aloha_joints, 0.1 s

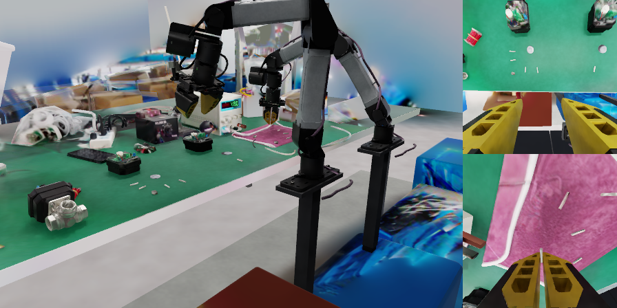R joints 14 124 97 -59 -1 71, 415 -125 55, 6 2 -100, -84 -54 -6, 2. L joints 50 87 81 -72 15 46, 229 435 205, 33 0 -94, 3 -100 1, 57. Camera -520 1098 407, 65 -69 -30, -73 -68 0
[0.871, 1.516, 1.415, -1.252, 0.261, 0.810, 0.61, 0.243, 2.165, 1.693, -1.036, -0.009, 1.240, 0.03]

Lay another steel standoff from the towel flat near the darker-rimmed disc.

[0.869, 1.505, 1.416, -1.244, 0.284, 0.820, 0.60, 0.243, 2.165, 1.693, -1.036, -0.009, 1.240, 0.00]
